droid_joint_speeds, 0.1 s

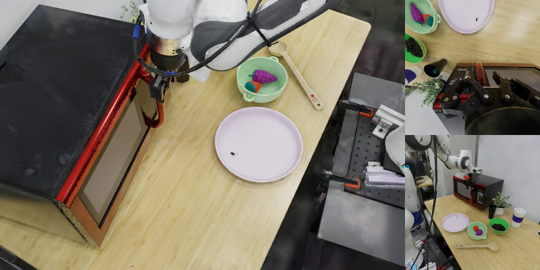R joints 17 16 0 -107 -5 131 17, 629 189 240, 13 -1 -99, -3 100 -1, 60. Camera 339 714 972, 19 -50 -84, -94 -35 0

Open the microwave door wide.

[-0.02, 0.11, 0.00, 0.13, 0.00, -0.02, -0.01, 0.31]
